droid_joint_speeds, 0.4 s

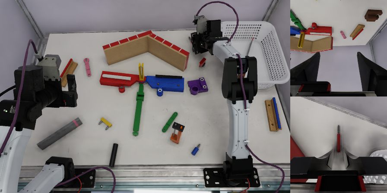R joints 3 141 111 -13 -12 -12, 618 -242 19, 71 25 -66, 35 -94 2, 34. L joints -6 50 65 -57 -1 0, 226 285 249, 75 -7 -66, 9 100 0, 88. Camera -177 -14 929, 50 3 -87, 0 -100 -3

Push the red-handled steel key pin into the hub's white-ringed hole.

[0.00, -0.01, -0.03, 0.01, -0.01, 0.01, 1.00, 0.00, 0.00, 0.00, 0.00, 0.00, 0.00, 0.01]
